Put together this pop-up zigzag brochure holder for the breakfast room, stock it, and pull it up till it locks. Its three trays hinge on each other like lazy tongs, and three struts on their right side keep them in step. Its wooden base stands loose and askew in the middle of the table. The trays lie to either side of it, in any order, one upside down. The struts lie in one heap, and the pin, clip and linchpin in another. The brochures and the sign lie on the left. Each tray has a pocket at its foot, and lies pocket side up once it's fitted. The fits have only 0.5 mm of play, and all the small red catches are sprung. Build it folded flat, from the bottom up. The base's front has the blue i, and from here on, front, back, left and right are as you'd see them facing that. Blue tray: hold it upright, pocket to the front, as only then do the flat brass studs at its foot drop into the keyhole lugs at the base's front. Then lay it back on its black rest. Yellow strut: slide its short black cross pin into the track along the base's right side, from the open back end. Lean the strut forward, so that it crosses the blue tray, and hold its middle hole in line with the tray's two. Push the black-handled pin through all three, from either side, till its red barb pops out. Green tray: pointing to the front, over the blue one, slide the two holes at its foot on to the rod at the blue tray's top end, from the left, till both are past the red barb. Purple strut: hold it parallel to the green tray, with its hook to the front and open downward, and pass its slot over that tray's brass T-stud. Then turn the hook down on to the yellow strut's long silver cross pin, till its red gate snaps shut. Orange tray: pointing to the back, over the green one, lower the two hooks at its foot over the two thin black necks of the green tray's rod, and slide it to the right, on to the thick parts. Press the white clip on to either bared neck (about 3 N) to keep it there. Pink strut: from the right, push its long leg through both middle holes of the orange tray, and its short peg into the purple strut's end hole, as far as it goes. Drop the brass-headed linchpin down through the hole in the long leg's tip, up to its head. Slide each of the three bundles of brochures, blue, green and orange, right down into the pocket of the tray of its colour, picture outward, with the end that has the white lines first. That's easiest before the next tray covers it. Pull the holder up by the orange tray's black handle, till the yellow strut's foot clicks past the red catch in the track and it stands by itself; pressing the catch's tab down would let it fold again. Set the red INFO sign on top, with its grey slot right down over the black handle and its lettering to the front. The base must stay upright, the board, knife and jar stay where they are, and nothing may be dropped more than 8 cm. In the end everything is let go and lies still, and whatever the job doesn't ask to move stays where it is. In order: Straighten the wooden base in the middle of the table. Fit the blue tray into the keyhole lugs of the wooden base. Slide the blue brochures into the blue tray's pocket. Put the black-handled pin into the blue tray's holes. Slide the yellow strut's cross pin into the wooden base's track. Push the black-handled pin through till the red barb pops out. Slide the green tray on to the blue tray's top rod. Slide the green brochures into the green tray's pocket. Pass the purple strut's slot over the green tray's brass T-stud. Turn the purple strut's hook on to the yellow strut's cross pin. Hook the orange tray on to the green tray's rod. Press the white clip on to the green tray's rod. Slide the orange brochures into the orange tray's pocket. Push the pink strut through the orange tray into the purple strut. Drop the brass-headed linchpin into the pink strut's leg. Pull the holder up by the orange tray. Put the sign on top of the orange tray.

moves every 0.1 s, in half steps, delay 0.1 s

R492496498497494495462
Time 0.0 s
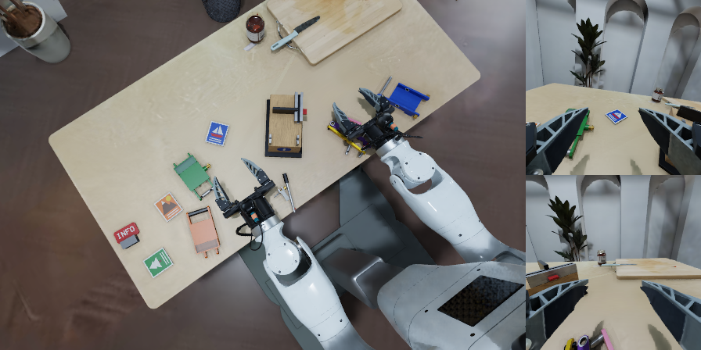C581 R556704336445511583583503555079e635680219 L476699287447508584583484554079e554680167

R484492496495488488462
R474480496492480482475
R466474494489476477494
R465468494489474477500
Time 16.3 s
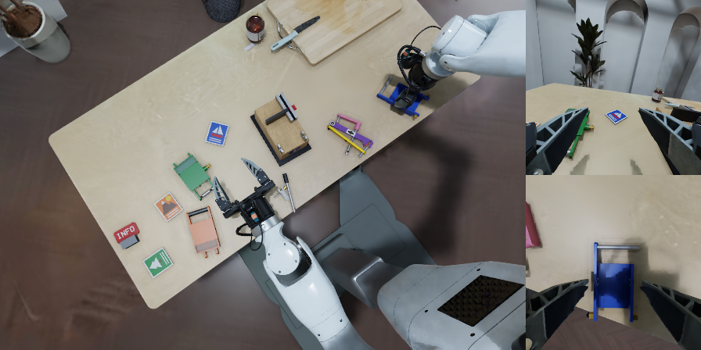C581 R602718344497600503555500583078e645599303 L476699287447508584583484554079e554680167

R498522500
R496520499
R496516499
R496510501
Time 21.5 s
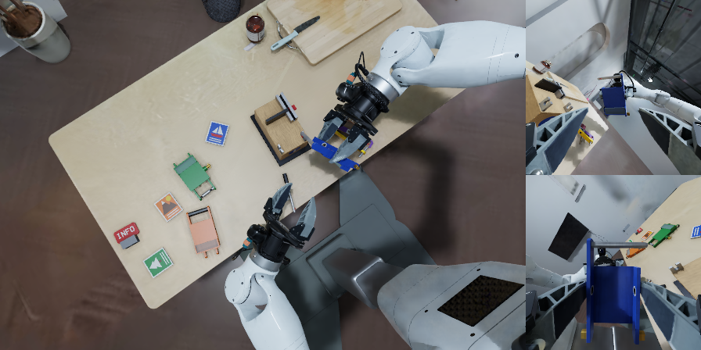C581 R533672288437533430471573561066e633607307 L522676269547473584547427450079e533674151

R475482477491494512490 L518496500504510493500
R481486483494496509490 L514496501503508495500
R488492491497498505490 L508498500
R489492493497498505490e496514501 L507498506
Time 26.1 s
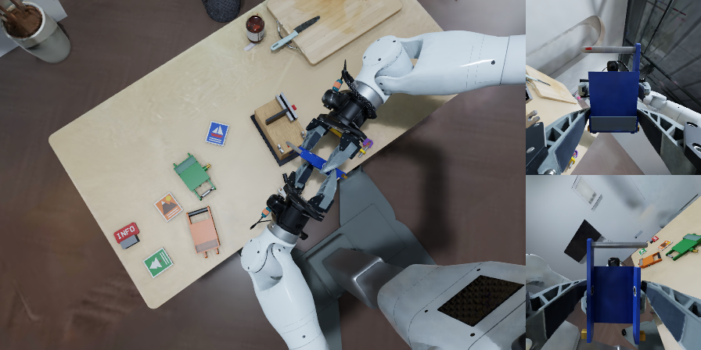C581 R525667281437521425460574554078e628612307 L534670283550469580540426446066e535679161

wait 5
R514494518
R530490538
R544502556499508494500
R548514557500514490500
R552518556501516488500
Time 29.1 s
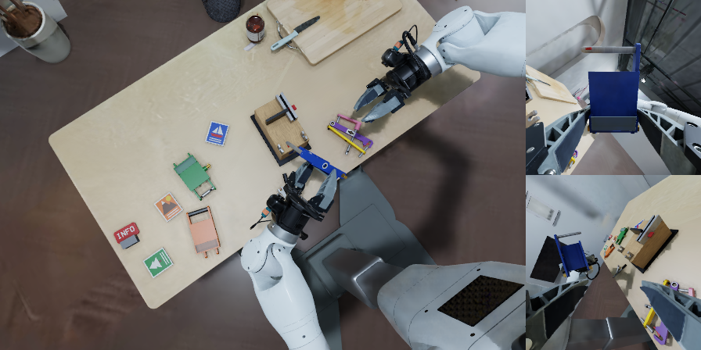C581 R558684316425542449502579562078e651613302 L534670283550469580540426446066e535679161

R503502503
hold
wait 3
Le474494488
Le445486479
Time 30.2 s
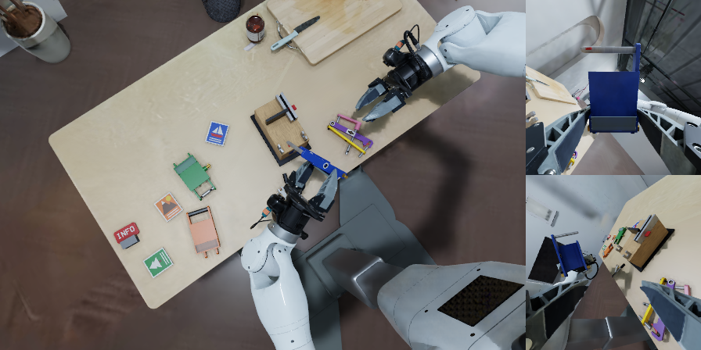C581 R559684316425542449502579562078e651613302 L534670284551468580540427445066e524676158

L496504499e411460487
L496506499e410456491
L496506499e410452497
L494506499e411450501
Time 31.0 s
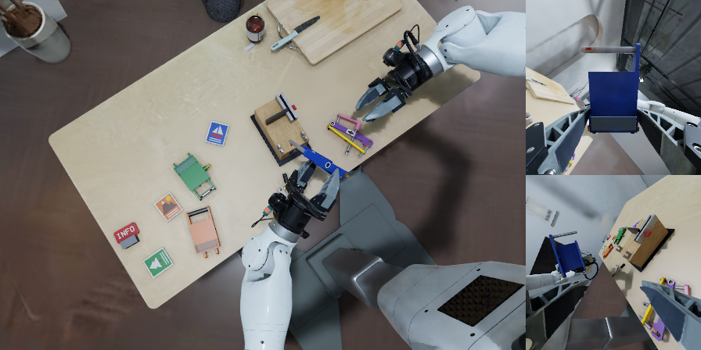C581 R559684316425542449502579562078e651613302 L535669284552467579539427444066e497662159

L488510497e423438529
L486508499e430438533
L484510498
L484510498
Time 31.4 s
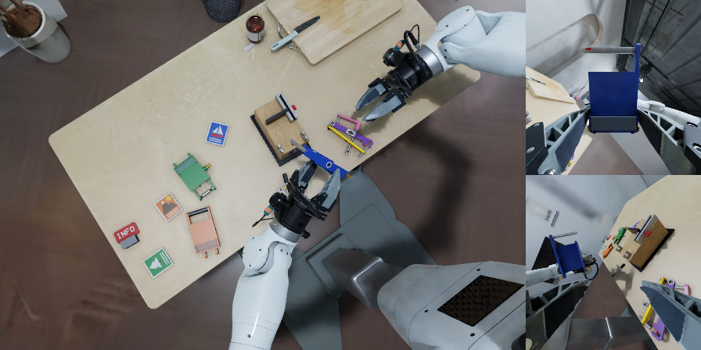C581 R559684316425542449502579562078e651613302 L536669284552468579539427444066e488655162

L484508498498494500490
L488506499
L494504499
L499504498
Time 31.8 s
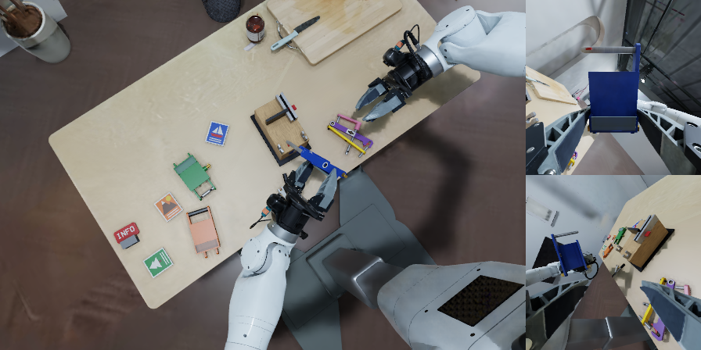C581 R559684316425542449502579562078e651613302 L534670284550468580540426445066e486653163

hold
hold
hold
hold
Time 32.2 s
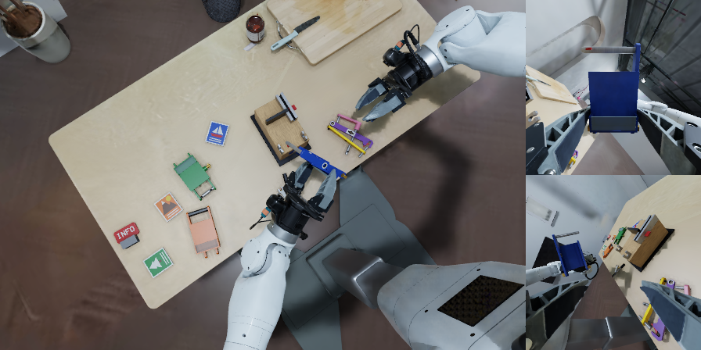C581 R559684316425542449502579562078e651613302 L534670284550468581540426446066e485652163

L497496505499494506490
L493492511495486511490
L489484518494478517490
L487480521492474523490
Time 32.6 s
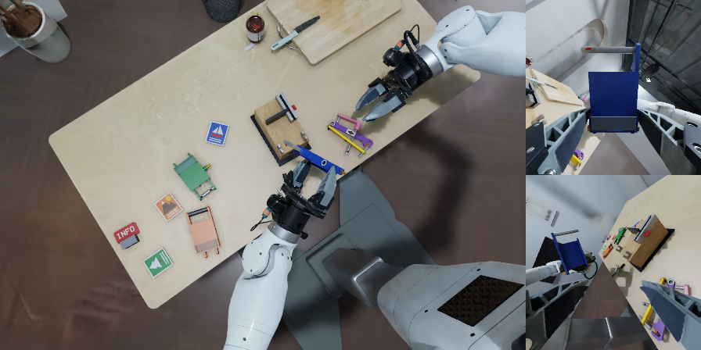C581 R559684316425542449502579562078e651613302 L532669286544475586551428453066e484650162

L486476523494472525490
L486476523494472523490
L486482525494472523490
L483486527494470523490
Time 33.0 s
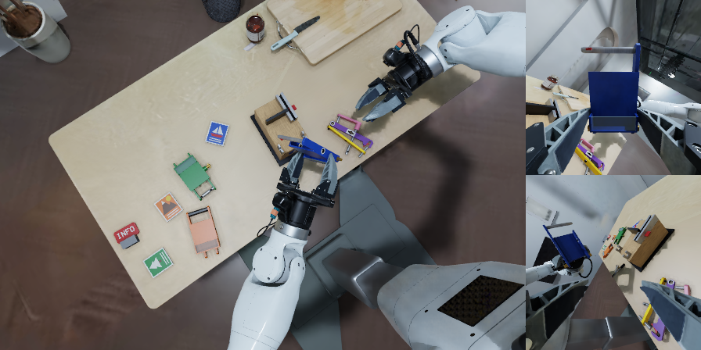C581 R559684316425542449502579562078e651613302 L528667291528487595572437470066e483648161

L485496527492470523490
L490506526492472523490
L490514524492472523490
L490520522493472521490
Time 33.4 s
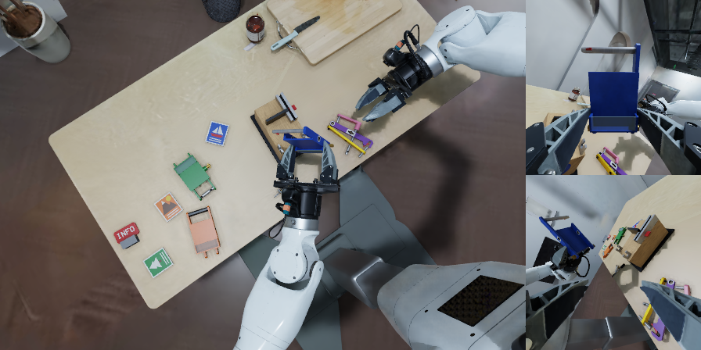C581 R559684316425542449502579562078e651613302 L524668296510495599585449489066e484650163

L493522521495472521490
L493526519492472523490
L494530517492470523490
L494530517492470523490
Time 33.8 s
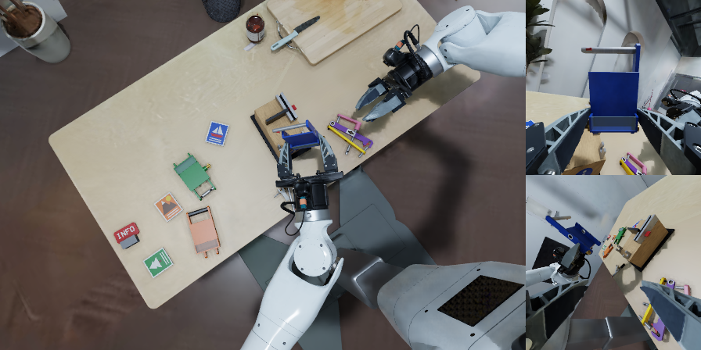C581 R559684316425542449502579562078e651613302 L521672300489500599593465510066e489659168

L496534517491472520490
L494534515493472521490
L494532515492470523490
L494534515490472522490
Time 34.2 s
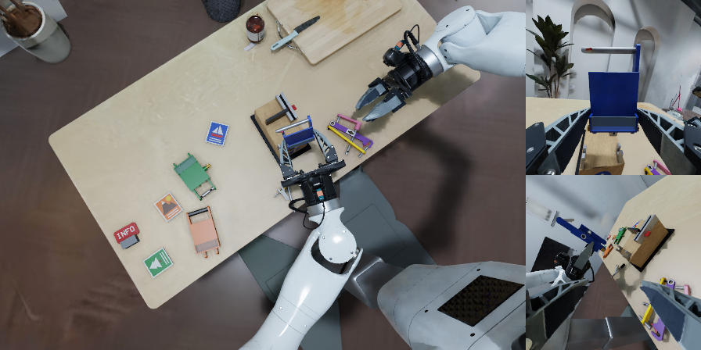C581 R559684316425542449502579562078e651613302 L519679303468502595593483532066e497668175

L500520510495484513490
L498518508497486512490
L495518505497482514490
L501516506496488509490
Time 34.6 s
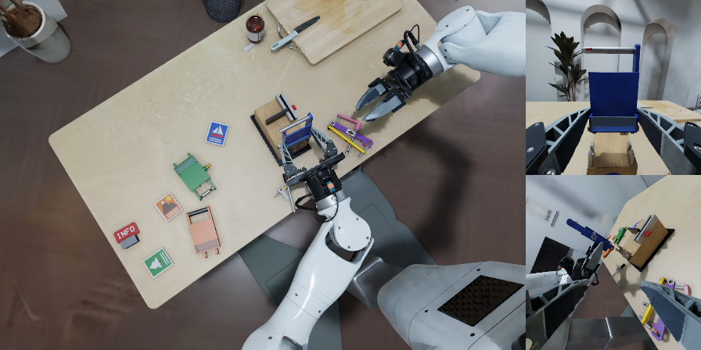C581 R559684316425542449502579562078e651613302 L518683305453500588588496547066e504673181

L503514505497494503490
L500514502
L500516500
L500516500500498502490
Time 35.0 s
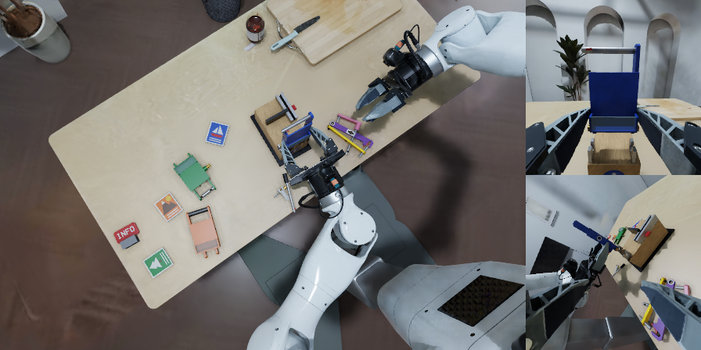C581 R559684316425542449502579562078e651613302 L518686305451500587587498549066e507675184

L502516500
L502510499
L500504498
hold
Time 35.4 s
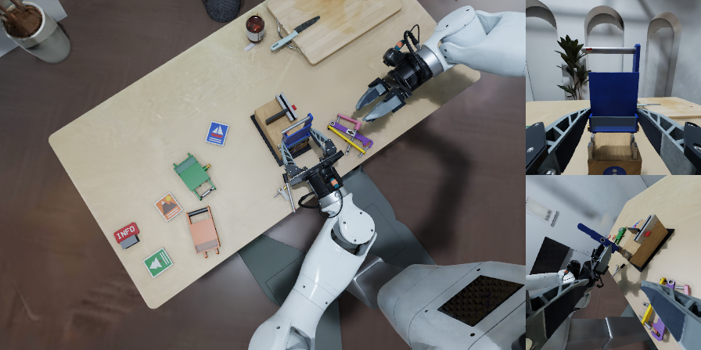C581 R559684316425542449502579562078e651613302 L518688306450500587587499550066e508675184

hold
L500504498
L500506498
L500508500
L498506500
L500506500
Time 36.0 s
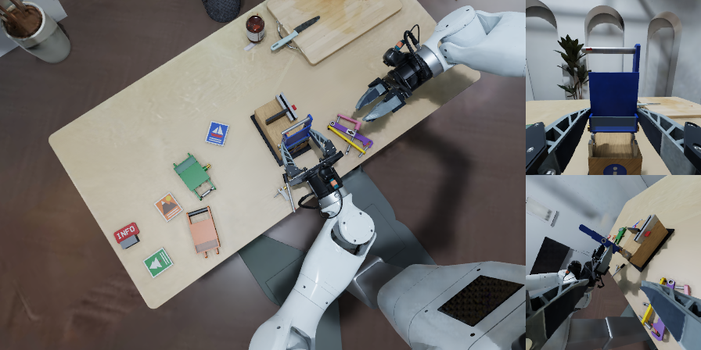C581 R559684316425542449502579562078e651613302 L518689305450500587587499550066e508675184

L500508500
L500510500
L502510500
L502508500
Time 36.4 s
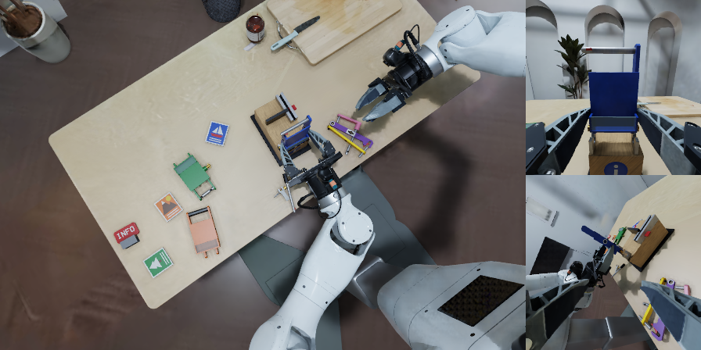C581 R559684316425542449502579562078e651613302 L517690305450500587587499550066e508676184

L502508500
L502508500
L502510500
L502510500
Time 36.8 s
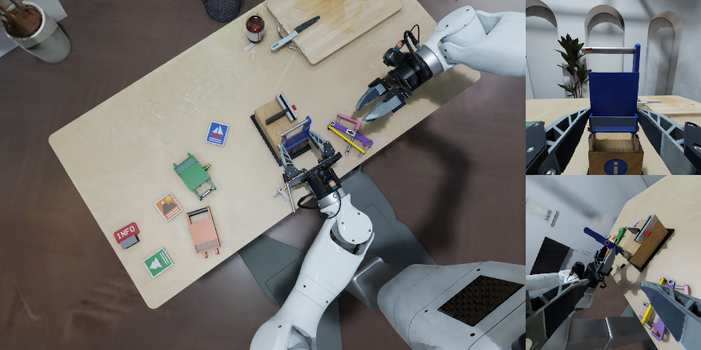C581 R559684316425542449502579562078e651613302 L517692305450500587587499550066e509676184

L500510500
L502508500
L502508500
L500510500
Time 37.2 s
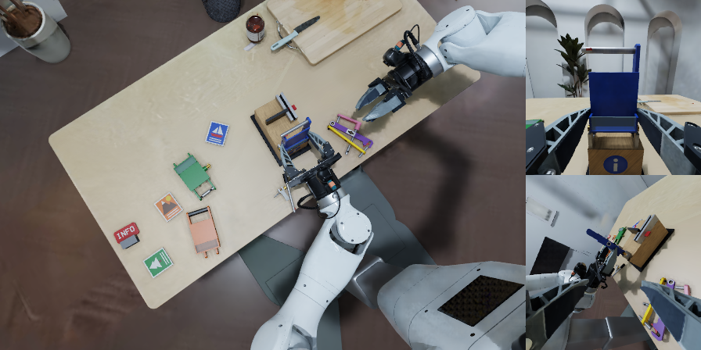C581 R559684316425542449502579562078e651613302 L518693305450500587587499550066e509676184

L500510500
L500510500
L500510500
L502510500
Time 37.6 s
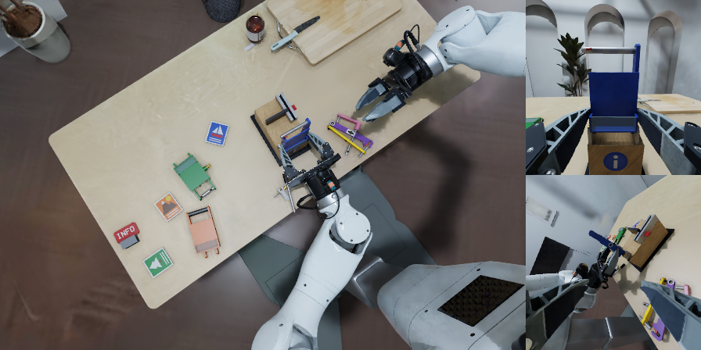C581 R559684316425542449502579562078e651613302 L518695305450500587587499550066e509676184

L500510500
L500506500
hold
hold
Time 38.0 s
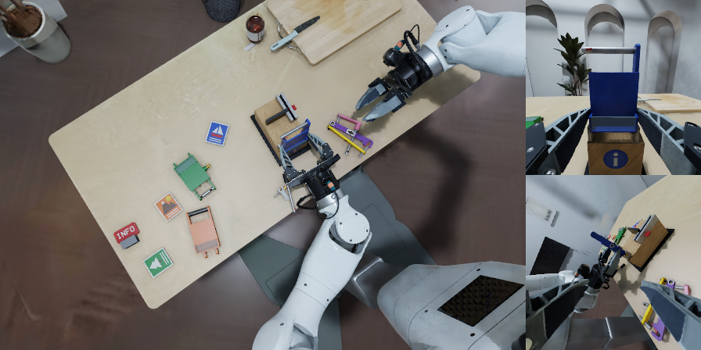C581 R559684316425542449502579562078e651613302 L518696305450500587587499550066e510676184

hold
hold
L500500500
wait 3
L500502502493500496490
L500502502485500492490
L497502505476500488490
L496502507471500485490
L496504507469500482490
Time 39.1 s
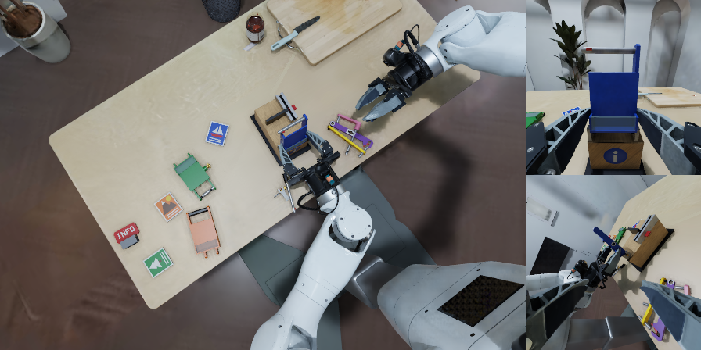C581 R559684316425542449502579562078e651613302 L517696307451517585586500550066e509676185

L494504507469500482490
L494504507469500482490
L494504507469500482490
L494504507471500483490
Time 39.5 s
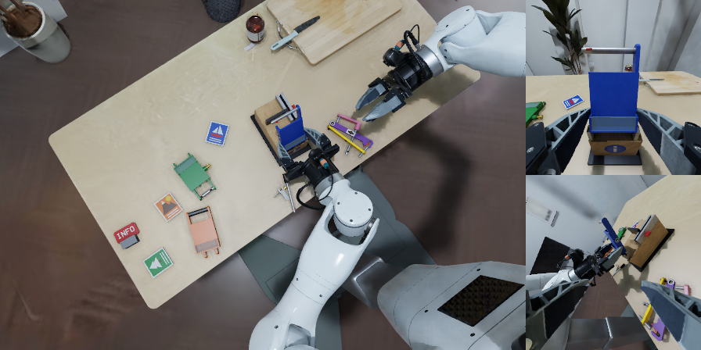C581 R559684316425542449502579562078e651613302 L516697308455542579587499550066e509676188

L497506505471500483490
L495506505469500482490
L494506507469500482490
L494506507469498482490
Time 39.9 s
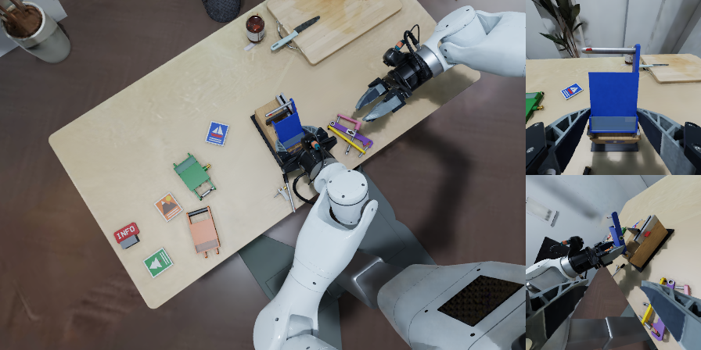C581 R559684316425542449502579562078e651613302 L516699309462564567587499549066e511676196

L494506507469498482490
L494508507469500482490
L494508509471500483490
L494508507471498485490
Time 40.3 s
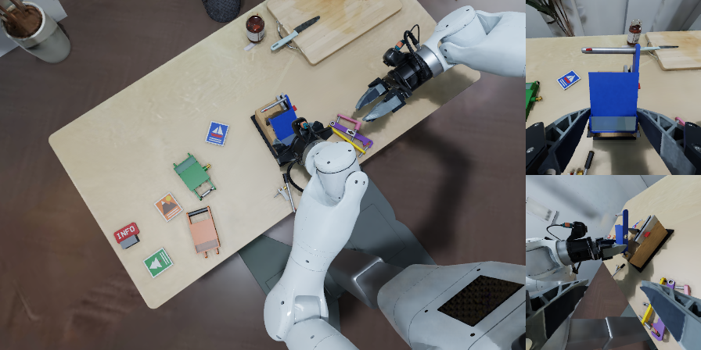C581 R559684316425542449502579562078e651613302 L515700310472581551587499549066e510671207

L494508507469498484490e326350583
L481506502467502490490e372368570
L468502503474500496490e445414550
L474500504482496498490
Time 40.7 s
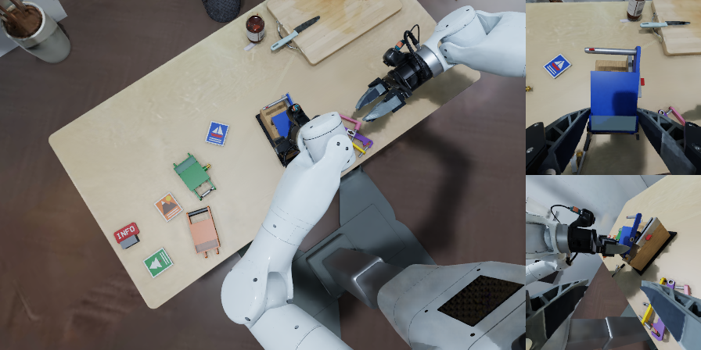C581 R559684316425542449502579562078e651613302 L517703310484593533587497549066e495656218

L476500505486496499490
L479498503493496502490
L481498502e489484503
L485498501e492488500
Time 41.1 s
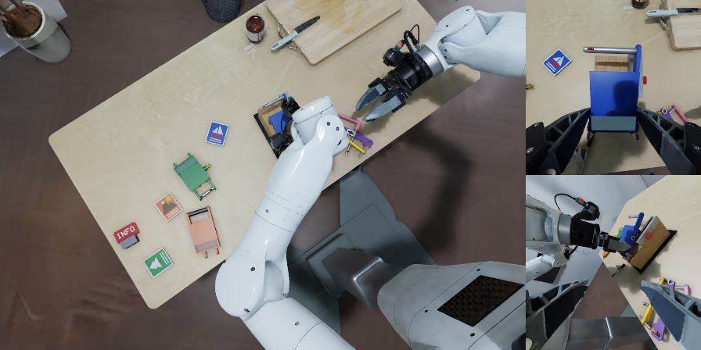C581 R559684316425542449502579562078e651613302 L516703311486595528587499550066e494651222

L485498501
L485498501
L485498501
L485498501
L485498501
L485498501
L485498501
L488498499
L488498499
L488498499
L488498499
L490498500
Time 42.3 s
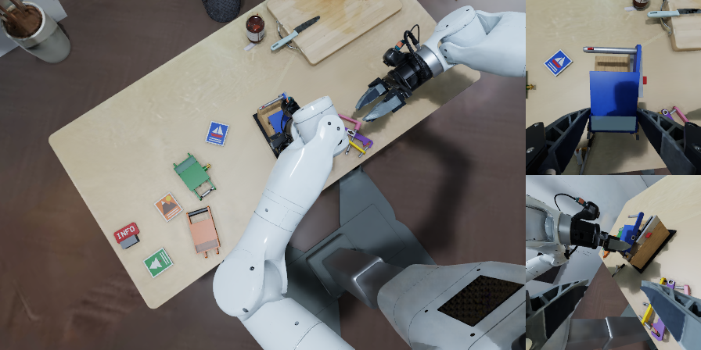C581 R559684316425542449502579562078e651613302 L516703311485595528587499550066e493650223

L490498500
L492500500
L494500501
L496500501
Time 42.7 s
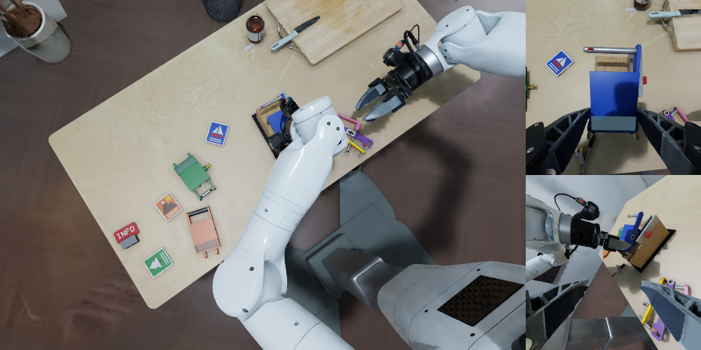C581 R559684316425542449502579562078e651613302 L515703311484595528587500550066e493650222

L496500501
L496500501
L496500501
L496500501
L496500501
L496500501
L496500501
L496500501
L496500501
L496500501
L496500501
L496500501
L496500501
L496500501500500500514
L496500501500500500512
L496500499500500500510
L506498501
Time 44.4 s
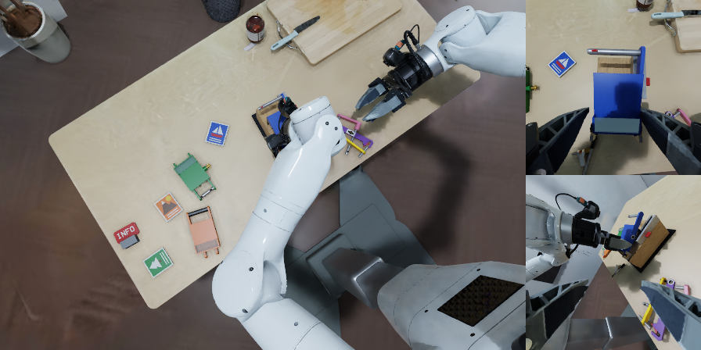C581 R559684316425542449502579562078e651613302 L514703311483595527586500551076e492649222

L506498501
L506498501
L504498501
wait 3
L506476493
L510452486
L470436487505514503500e441426482
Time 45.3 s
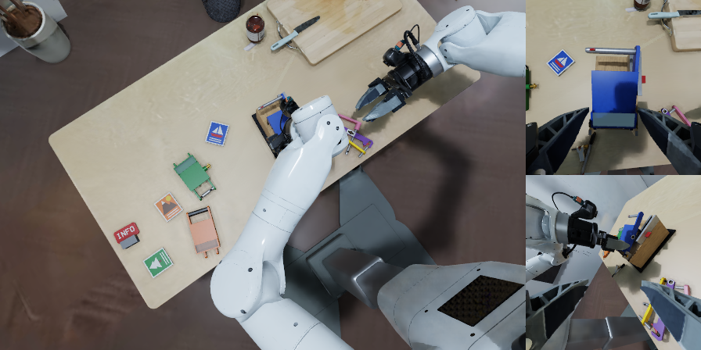C581 R559684316425542449502579562078e651613302 L516700310486595527586499550076e491647222

L431432487509530506500e429424454
L408452490509528506500
L415474494507524504500
L423488496506522501500e464460452
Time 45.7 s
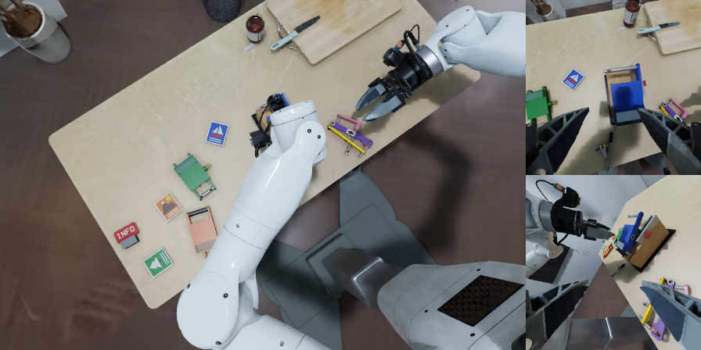C581 R559684316425542449502579562078e651613302 L503689308491593536595498530076e479635214

L423496496506520501500e468462455
L413506493505520503500
L419516493503520503500
L424526492504520501500
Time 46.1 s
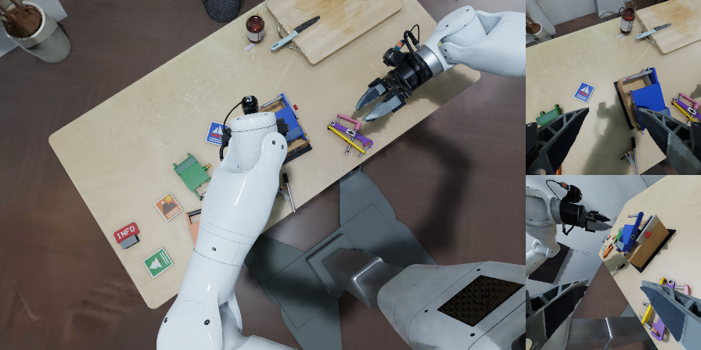C581 R559684316425542449502579562078e651613302 L489689308496591541599498513076e474630205

L428534493506522501500e483470469
L422536489503522503500
L429542489504520501500
L432546492506520501500
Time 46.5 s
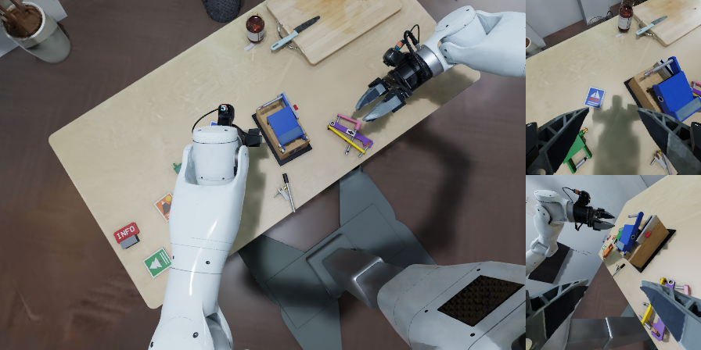C581 R559684316425542449502579562078e651613302 L477695308505589546600498495076e472626201

L435548488503520503500e495472503
L455528491500510502500e496474507
L460522495501508504500
L470524503503514503500
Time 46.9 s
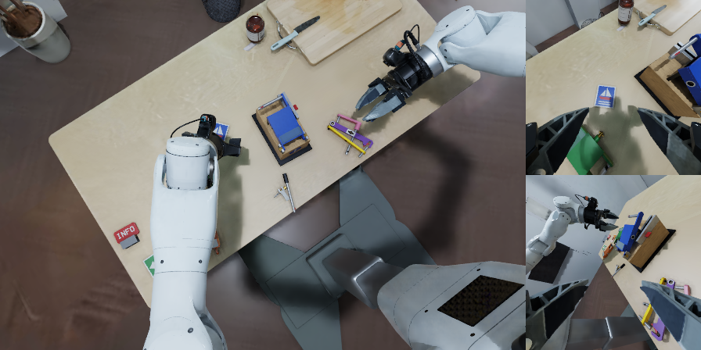C581 R559684316425542449502579562078e651613302 L469701307509588547599498485076e471623201

L468532494501512502500
L472522497502508500500
L480518497
L487518501500502502500
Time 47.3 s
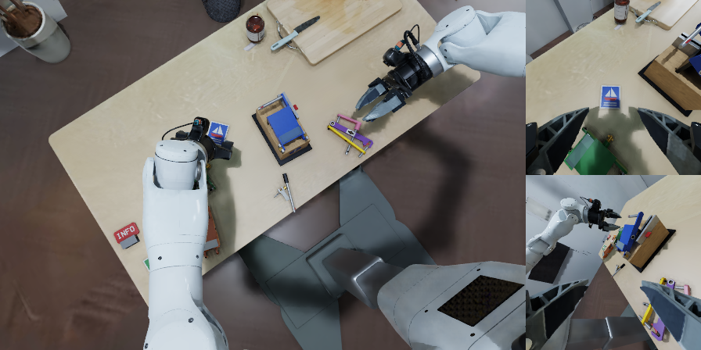C581 R559684316425542449502579562078e651613302 L463705307512586549597499477076e472623203

L495518503
L497518503
L496520501500502500500
L496520501
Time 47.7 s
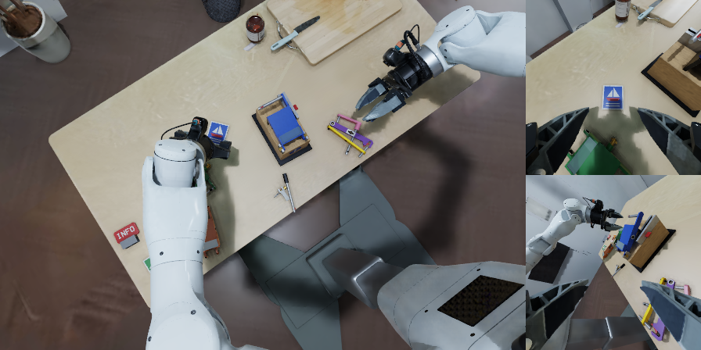C581 R559684316425542449502579562078e651613302 L463707309512586549597500476076e473624205

L494518501
L498510500
L499506498
L499506498
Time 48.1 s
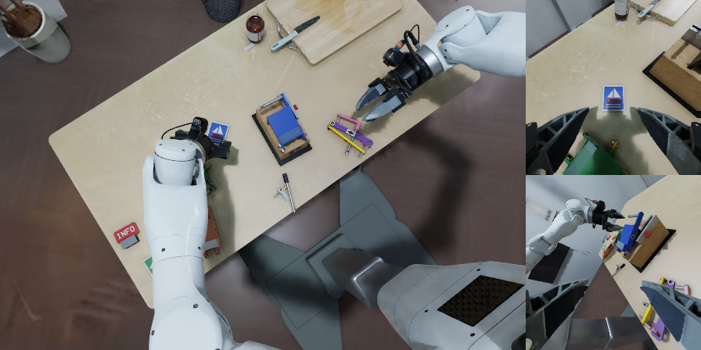C581 R559684316425542449502579562078e651613302 L463709309513586549597500475076e473625206

L497506497
L497504497
L497504495
L499504498
hold
